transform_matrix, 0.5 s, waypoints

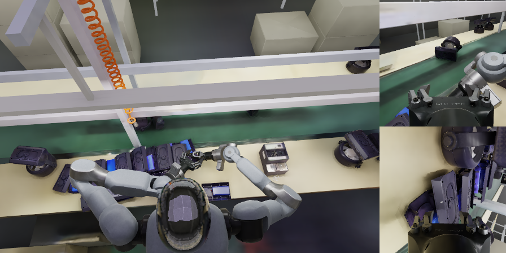R 462 -38 73, 26 80 -54, -2 57 82, 56. L 394 -80 268, 69 -60 -40, -65 -76 0, 75. Camera -105 -18 1390, 51 -2 -86, -7 -100 -2
right matrix: -0.966 -0.023 0.258 0.462 0.200 0.566 0.800 -0.038 -0.165 0.824 -0.542 0.073; gripper: 0.056
left matrix: 0.302 -0.653 0.694 0.394 -0.263 -0.757 -0.598 -0.080 0.916 -0.002 -0.400 0.268; gripper: 0.075

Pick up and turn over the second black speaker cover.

right matrix: -0.963 -0.037 0.266 0.477 0.207 0.527 0.824 0.010 -0.170 0.849 -0.500 0.045; gripper: 0.057
left matrix: 0.302 -0.652 0.695 0.394 -0.262 -0.758 -0.598 -0.080 0.916 -0.001 -0.400 0.268; gripper: 0.076
